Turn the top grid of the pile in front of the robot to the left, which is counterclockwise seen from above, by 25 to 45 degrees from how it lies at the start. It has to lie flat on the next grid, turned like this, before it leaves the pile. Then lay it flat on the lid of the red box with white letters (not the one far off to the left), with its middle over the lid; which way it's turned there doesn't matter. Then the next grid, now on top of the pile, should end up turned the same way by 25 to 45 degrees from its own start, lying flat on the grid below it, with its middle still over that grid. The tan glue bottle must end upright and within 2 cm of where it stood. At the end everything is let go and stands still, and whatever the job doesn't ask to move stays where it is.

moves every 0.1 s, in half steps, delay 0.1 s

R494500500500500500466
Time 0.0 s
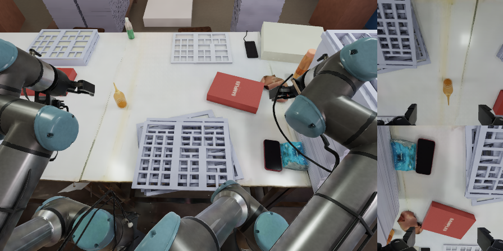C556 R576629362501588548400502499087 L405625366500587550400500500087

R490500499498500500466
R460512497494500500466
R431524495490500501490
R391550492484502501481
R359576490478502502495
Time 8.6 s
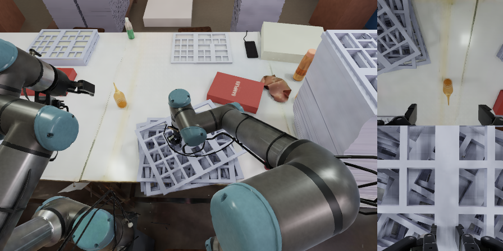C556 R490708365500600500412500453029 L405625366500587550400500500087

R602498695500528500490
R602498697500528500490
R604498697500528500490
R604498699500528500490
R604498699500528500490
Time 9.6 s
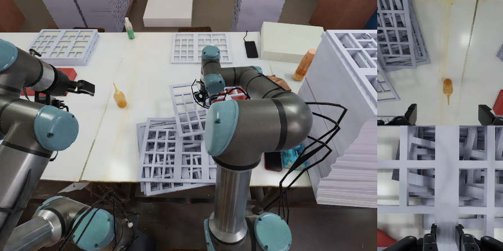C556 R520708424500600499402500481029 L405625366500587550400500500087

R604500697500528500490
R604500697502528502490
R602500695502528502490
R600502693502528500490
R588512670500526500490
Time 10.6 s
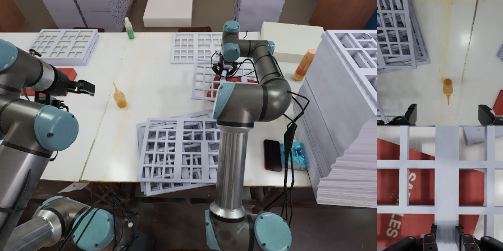C556 R545712474500600500400500507029 L405625366500587550400500500087

R507544512
R504532506
R502522502
R502514502
R502508500
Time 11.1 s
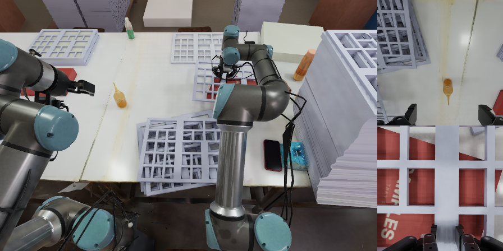C556 R546718476500600500400500508029 L405625366500587550400500500087

R502504500
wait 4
R500504500
R500510500
R498510500500500500526
R498508500500500500526
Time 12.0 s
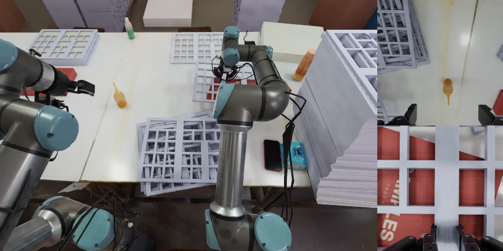C556 R547719476500600500400500508029 L405625366500587550400500500087

R500500500500500500526
R500492500500500500526
R498468500500500500519
R498444500
R489414485
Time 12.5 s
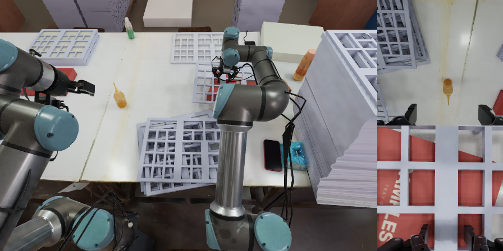C556 R547720476500600499400500508054 L405625366500587550400500500087

R482390471
R459396431
R439408396
R418436359500498500500
R402458337
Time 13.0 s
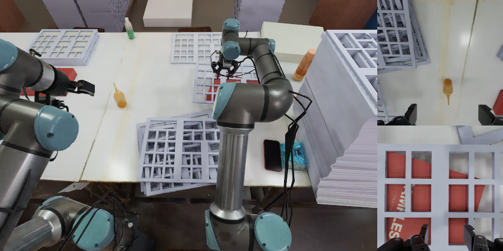C556 R543706469500600499400500508054 L405625366500587550400500500087

R395476319500496500500
R390486309
R388492305
R388494303500496500500
R388494303
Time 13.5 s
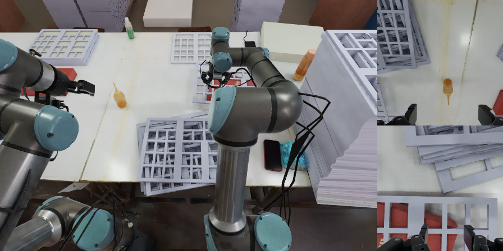C556 R528703443500600499400500506054 L405625366500587550400500500087

R388496301500496500500
R388496301
R388496301502496500500
R388496303
R388496303502496500500
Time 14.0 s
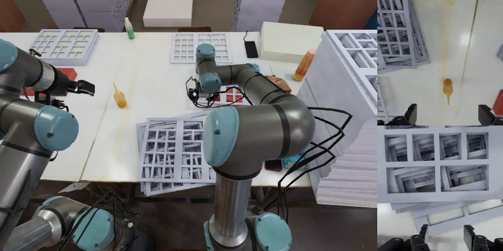C556 R511702413500600499400500505054 L405625366500587550400500500087

R388498303
R388498303500496500500
R390502307
R394508311500496500500
R410514340
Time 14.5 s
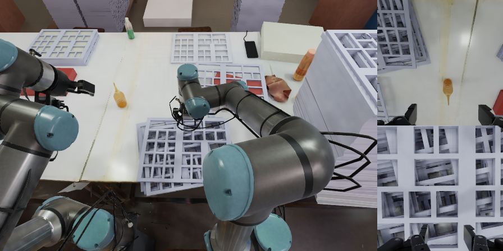C556 R494702384500600499400500503054 L405625366500587550400500500087

R424520365
R447520407
R466516440
R481510465
R491504483
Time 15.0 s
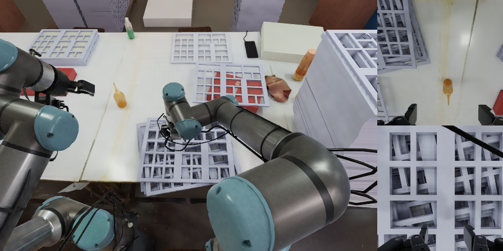C556 R483705366500600499400500502054 L405625366500587550400500500087

R495500490
R496498496
R498498498
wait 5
R500502500
R500506498
R502518496500498500500
R501530492
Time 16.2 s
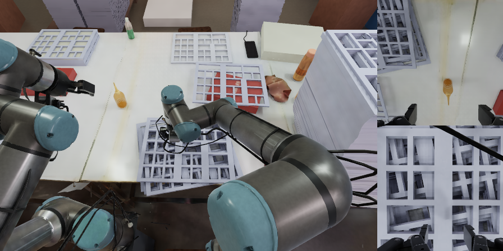C556 R482706364500600500400500502054 L405625366500587550400500500087

R501548492
R502562494
R500564496
R500564498
R500550498
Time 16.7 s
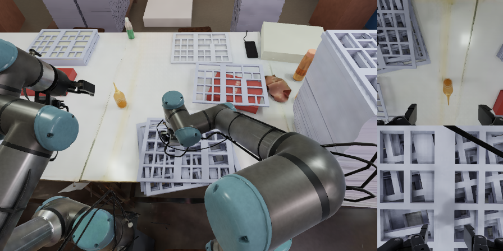C556 R483712363500600500400500501054 L405625366500587550400500500087

R500538498
R500524498500500500460
R500514498500500500460
R500508500500500500460
R500506500
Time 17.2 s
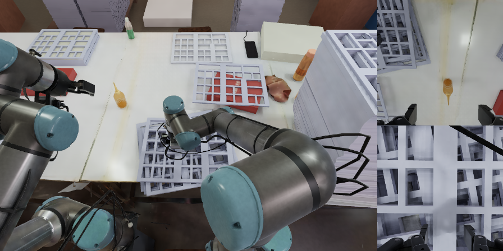C556 R483717363500600500400500501047 L405625366500587550400500500087

R500500500500500500460
R502494500500500500472
R502488498500498500472
R502484498500494500472
R502484494500482500490
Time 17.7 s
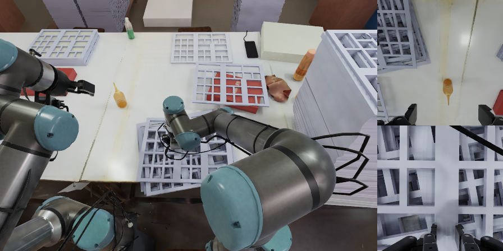C556 R483717363500600500400500501028 L405625366500587550400500500087

R501488492500470500490
R503490486500454500490
R505494482500440500490
R508496477500432500490
R510498475500426500490
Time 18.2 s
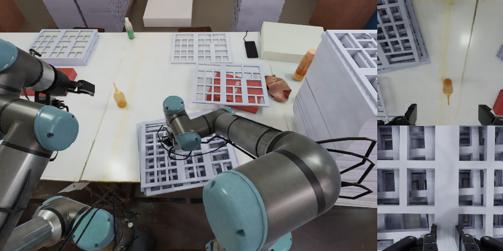C556 R483716361500600500401500483028 L405625366500587550400500500087

R510498477500430500490
R511498479500434500490
R507502485500450500490
R505506490500464500490
R504510494500478500490
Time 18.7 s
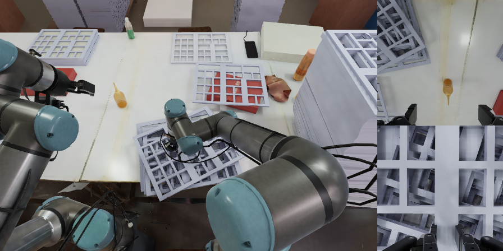C556 R485716358500600500413500451028 L405625366500587550400500500087

R502512498500488500490
R502510500500494500520
R502508500500498500520
R502504500500498500520
R502502500500500500520
